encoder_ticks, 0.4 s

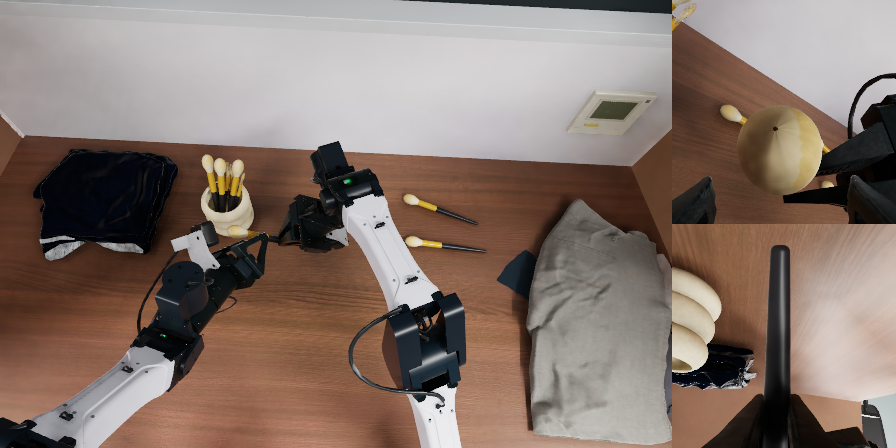R joints 24 134 127 -66 -38 106, 429 54 153, -5 65 -76, -98 -19 -11, 12. L joints -17 82 33 33 7 -45, 400 111 188, 88 -38 -27, -9 -70 71, 63. Camera 65 -45 903, 47 0 -88, 5 -100 2
2321,3574,3490,1294,1621,3254,12,1854,2978,2425,2427,2127,1537,63

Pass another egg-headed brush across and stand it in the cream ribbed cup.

2321,3570,3490,1294,1620,3254,0,1844,3037,2468,2438,2119,1525,64
